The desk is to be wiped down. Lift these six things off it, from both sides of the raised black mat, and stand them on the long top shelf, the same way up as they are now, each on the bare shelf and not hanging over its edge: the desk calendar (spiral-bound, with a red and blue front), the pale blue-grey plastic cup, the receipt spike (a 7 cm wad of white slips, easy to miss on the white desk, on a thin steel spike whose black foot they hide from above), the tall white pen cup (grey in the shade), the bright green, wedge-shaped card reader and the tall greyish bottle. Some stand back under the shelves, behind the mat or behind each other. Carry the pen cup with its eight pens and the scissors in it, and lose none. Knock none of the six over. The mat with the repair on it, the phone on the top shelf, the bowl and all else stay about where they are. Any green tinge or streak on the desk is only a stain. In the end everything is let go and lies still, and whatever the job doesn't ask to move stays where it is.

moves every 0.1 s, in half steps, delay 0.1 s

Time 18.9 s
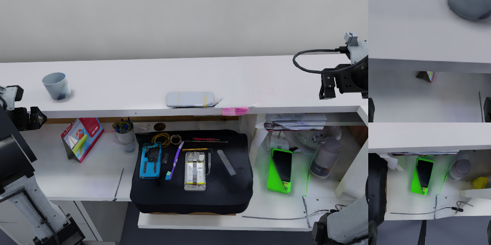C542 R589599383506588547600497494098 L368631410506567574600494498098

L488546485526514499500
L493560493524516496500
L494572503521520494500
L500566504519520494500
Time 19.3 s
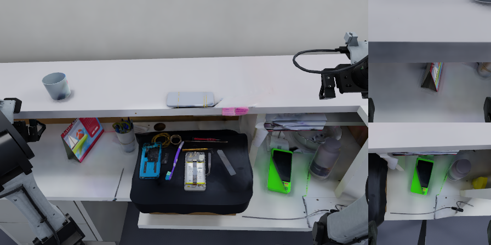C542 R589599383506588547600497494098 L365639408507557582600496493098

L501566508521520494500
L501564514524520498500
L505556512519518494500
L509560511518520494500
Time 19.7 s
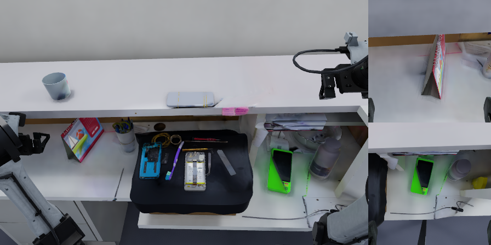C542 R589599383506588547600497494098 L363651411514548587599497486098

L506558518522520496500
L505550514520516496500
L510556515518516494500
L510550519518518494500
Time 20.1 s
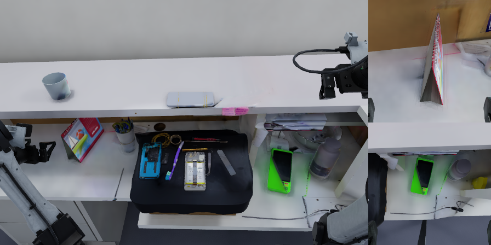C542 R589599383506588547600497494098 L363662414519539590598500479098

L512550519515516492500
L513530529511514493500
L508506537512512497500
L506496542512510499500
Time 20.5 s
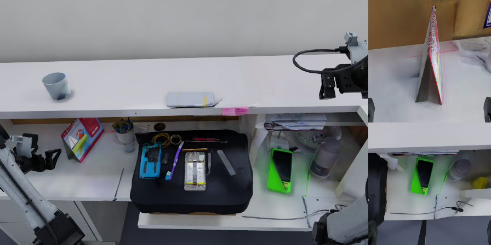C542 R589599383506588547600497494098 L364672416524535591597499475098

L506496536510508499500
L505500528506506497500
L503498526506506497500
L501496526506506501500
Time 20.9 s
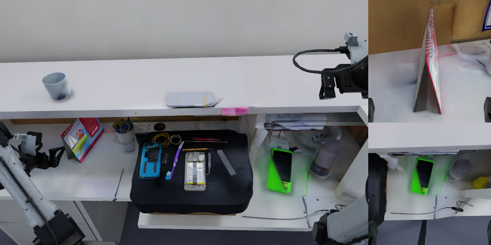C542 R589599383506588547600497494098 L366673420526532591596498473098

L499498526506504501500
L499498526506504501500
L496498522504504502500
L494496517
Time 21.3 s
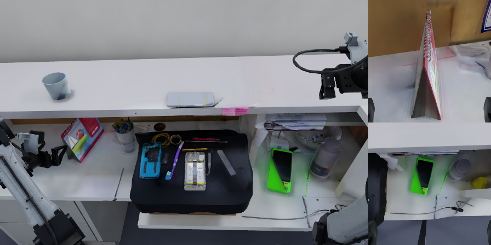C542 R589599383506588547600497494098 L367674422528531591596498472098

L491492515
L493494513
L493494511
L497496508
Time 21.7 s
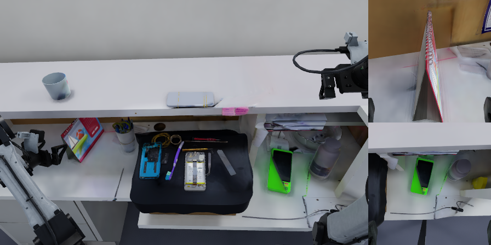C542 R589599383506588547600497494098 L366673424528530591596499471098

L500498504
hold
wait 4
L509506529502500500495
L518512557502500500495
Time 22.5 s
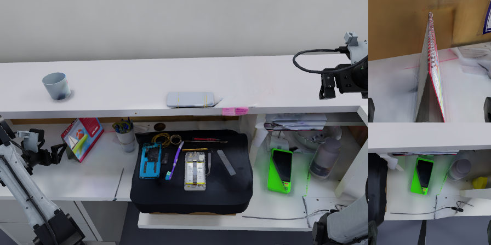C542 R589599383506588547600497494098 L366673425528530591596500471097

L518512555500500498492
L512516557498494498492
L502514558498492500492
L498516559498490500492
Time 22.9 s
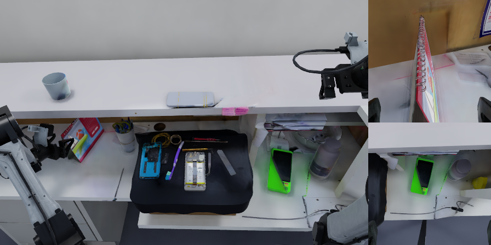C542 R589599383506588547600497494098 L371675434532529590594500467085

L498512540498490498492
L495510533498490500492
L491508529498490500492
L493506531500492502492
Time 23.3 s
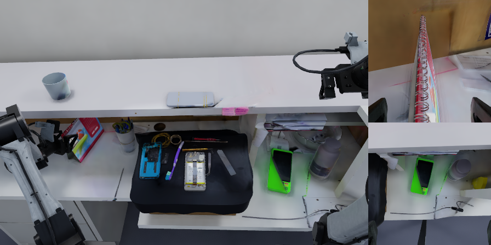C542 R589599383506588547600497494098 L373678441531529590594499467073

L495506527500492500492
L494508523498492500492
L492506521498492500495
L492504521500492502500
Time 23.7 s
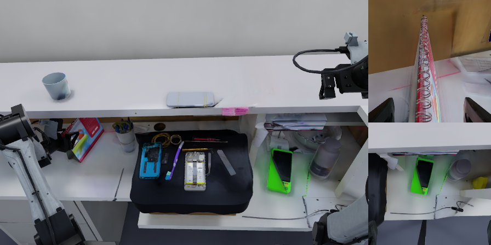C542 R589599383506588547600497494098 L374679445531529590595499468061

L494506519498492502500
L494508517498492500500
L491506513498494500500
L489504507498494500500
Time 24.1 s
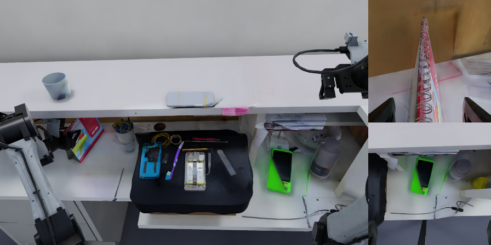C542 R589599383506588547600497494098 L374679448531529591595500468061

L488504503498494500500
L490504501500494500500
L490502501500494502500
L490504501498494500500
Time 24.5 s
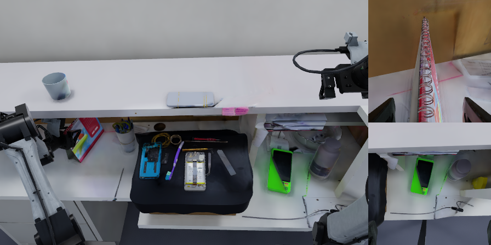C542 R589599383506588547600497494098 L374680449531529590595499468061

L490500501500494502500
L492500501
L494498501
hold
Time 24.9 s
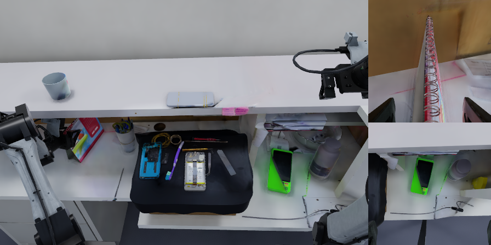C542 R589599383506588547600497494098 L373680449529530591595500470061

hold
hold
hold
L500500498500500500490
L502500498500500500490
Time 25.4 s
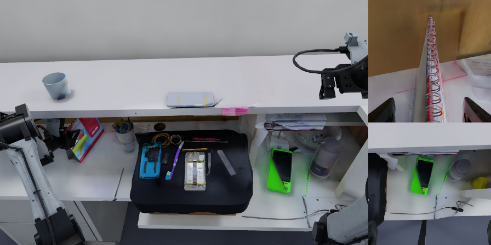C542 R589599383506588547600497494098 L373680449528530591596500471058

L502500498500500500481
L502502498500500498481
L502502498498500498481
L502504498498500498481
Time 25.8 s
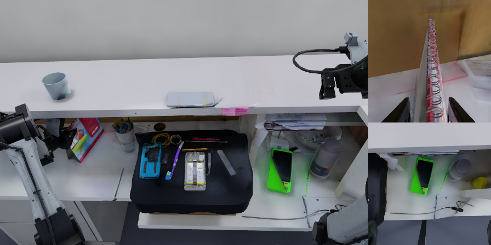C542 R589599383506588547600497494098 L373679449528529591596500471031

L502504498498500500482
L502502498498500500486
L502502498498500500489
L502502498498500500494
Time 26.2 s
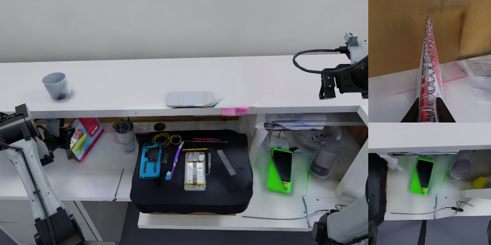C542 R589599383506588547600497494098 L373679449528529591596500471013

L502502498498500500494
L499490486498500500494
L498478476
L497472450500502500490
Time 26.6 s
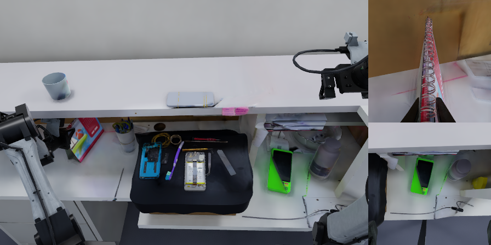C542 R589599383506588547600497494098 L373679449528530591596500471013

L493466428
L488468445504504502490
L484462443506504503490
L488458437509506505490
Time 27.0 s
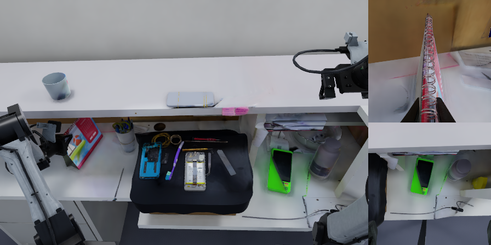C542 R589599383506588547600497494098 L373679439528533590596496472013

L490458443511506505490
L488452441513506507490
L491446435513508507490
L491442429513508509490
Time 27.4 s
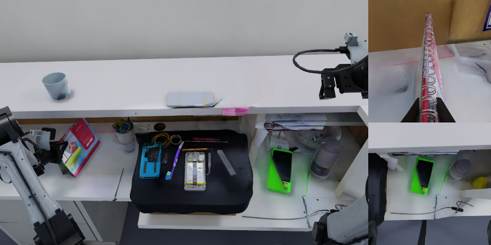C542 R589599383506588547600497494098 L372679428528534590596494473013

L491436427515508511490
L495430428517508512490
L497428426517508512490
L497436450517508512490
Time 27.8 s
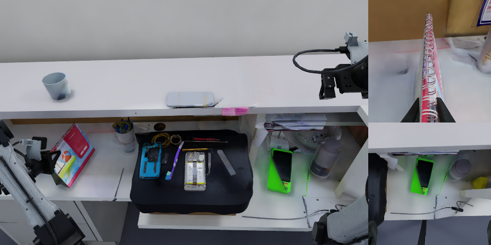C542 R589599383506588547600497494098 L370676414526535590597492476013

L499434450517508512490
L502432441515506511490
L503428425515504513490
L497432450518504514490
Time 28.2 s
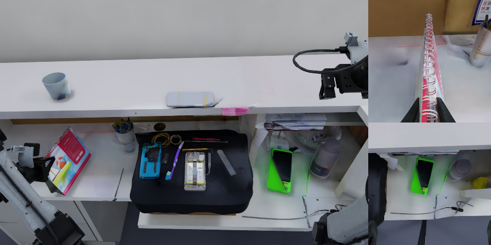C542 R589599383506588547600497494098 L370672403524536590597491478013

L501430452518504516490
L507430445515502513490
L507424431517500512490
L501430454520502516490
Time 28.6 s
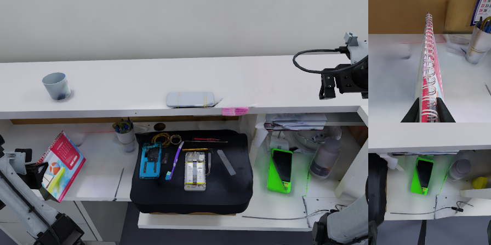C542 R589599383506588547600497494098 L370667393519536591598491483013

L507420445518498516490
L515410428515494513490
L516388422518488516490
L511376435521488524490
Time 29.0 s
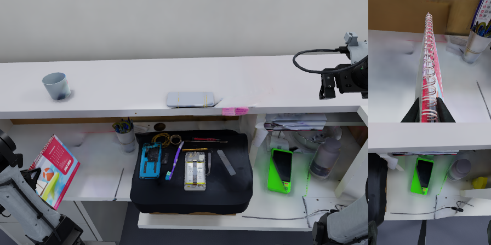C542 R589599383506588547600497494098 L371661382514537592599488490013

L519370450518490522490
L522368460518492518490
L525358473516494518490
L522342484516494520490
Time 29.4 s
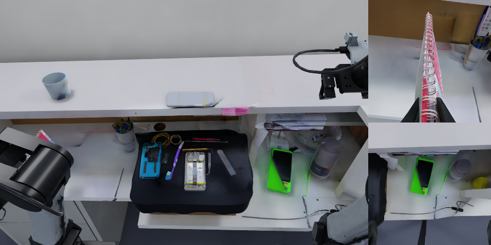C542 R589599383506588547600497494098 L376643370501536593600490503013

L518324496516496522490
L520320502514496519490
L529328511511500513490
L536334518511504509490
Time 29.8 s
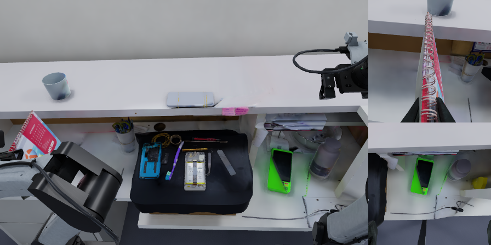C542 R589599383506588547600497494098 L380620368495534594600497507013

L545344528509508507490
L550352533509512505490
L534394523506508503490
L517434510506502503490
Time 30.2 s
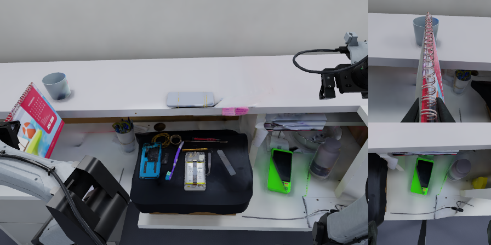C542 R589599383506588547600497494098 L387600372499532595600499502013

L506464503506500503490
L506468501507500505490
L508468501507502507490
L508466503507504507490
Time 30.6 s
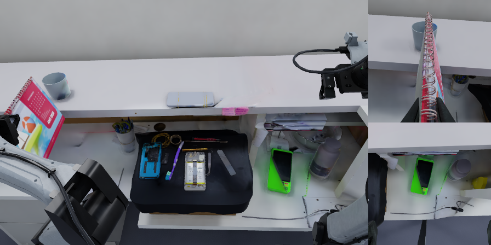C542 R589599383506588547600497494098 L387597373498533595600497503013

L508468503507504507490
L506474501507504507490
L506486499504504504490
L506492501
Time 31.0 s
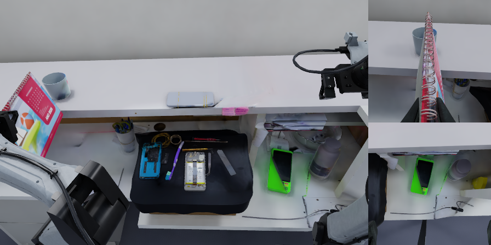C542 R589599383506588547600497494098 L388594373498531595600500503013

L504494502
hold
hold
hold
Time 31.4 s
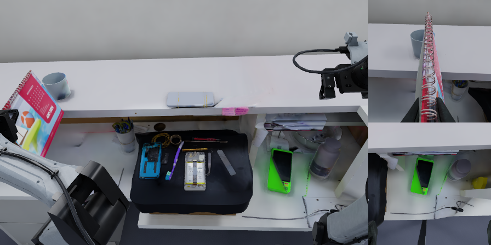C542 R589599383506588547600497494098 L389593373499530595600500501013

hold
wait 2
L518472522500506500490
L537442545500512500490
L540440560498514498490
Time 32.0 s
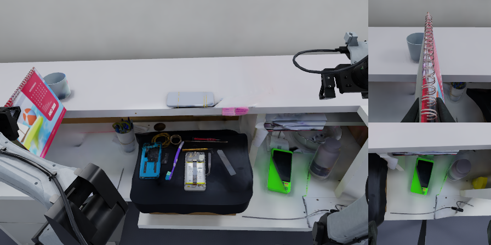C542 R589599383506588547600497494098 L392590376503528596600502496013

L527460564495506494490
L511482567491500491490
L503498574491496489490
L502500578491494493490
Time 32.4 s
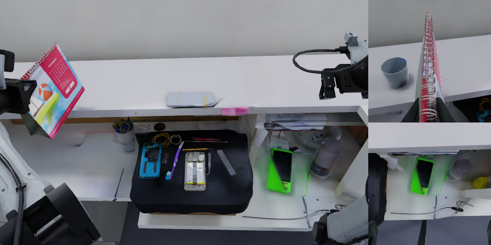C542 R589599383506588547600497494098 L401580387517527595598504481013

L502506580491494493490
L494502557493490495490
L492504557496490496490
L497504567496492498490
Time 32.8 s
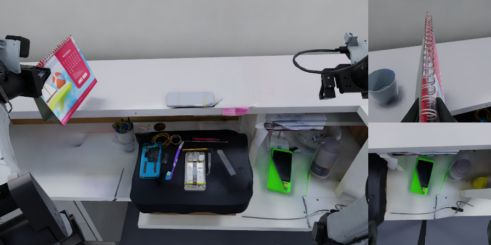C542 R589599383506588547600497494098 L404580399523528593597501476013

L504506582496496498490
L496510561494494499490
L494512561496492498490
L499506568498492500490
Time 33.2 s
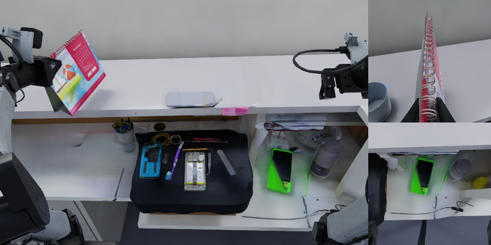C542 R589599383506588547600497494098 L407581411527529592596500472013

L506506582498494500490
L498512561496492500490
L496514561496490500490
L499510568498490500490
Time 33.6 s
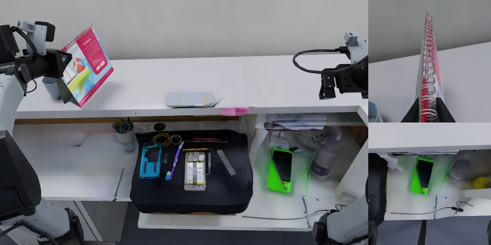C542 R589599383506588547600497494098 L411582422530530591595500468013

L506510584500492500490
L498516562496490500490
L496524559496488500490
L496522557498488500490
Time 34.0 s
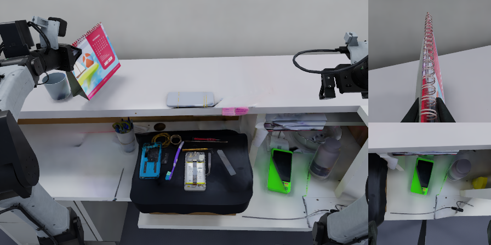C542 R589599383506588547600497494098 L414584433532530590594500466013

L498522559498490500490
L497526551496490500490
L491518535498488500490
L488518523500488500490
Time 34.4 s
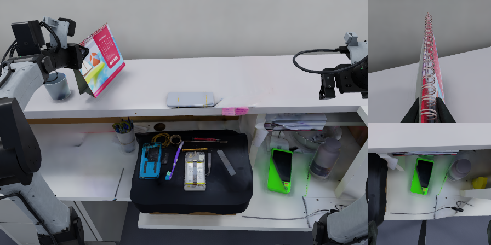C542 R589599383506588547600497494098 L416588441533530590594500466013

L486518518500488500490
L487530513496488500490
L487542513492490501490
L489548513492490499490
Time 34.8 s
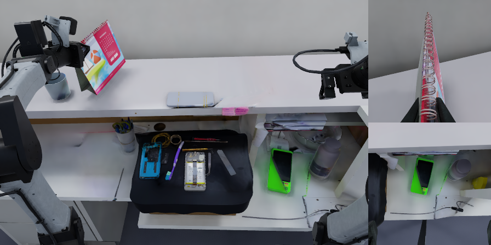C542 R589599383506588547600497494098 L417587443532527591594502466013

L487554511492490499490
L489558509490490499490
L489560509488490499490
L489554509488490499490
